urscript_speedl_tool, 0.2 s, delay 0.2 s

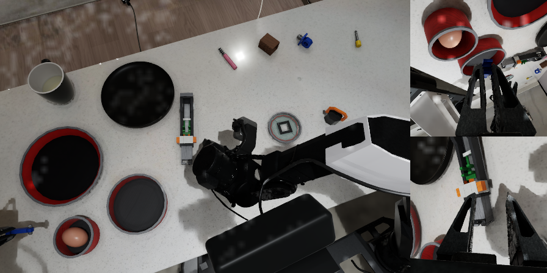R 14 630 188, -31 70 64, 81 55 -21, 27. L -375 571 -3, 40 85 35, -4 -36 93, 8. Camera 718, 0 95 32, 100 0 0

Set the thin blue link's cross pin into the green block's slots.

speedl(in_tool([0.038, -0.015, -0.018, 0.13, -0.26, 0.63]), a=5) # right
rq_move(187) # right
speedl(in_tool([-0.053, 0.101, 0.015, -0.13, 0.12, 0.64]), a=5) # left
rq_move(255) # left
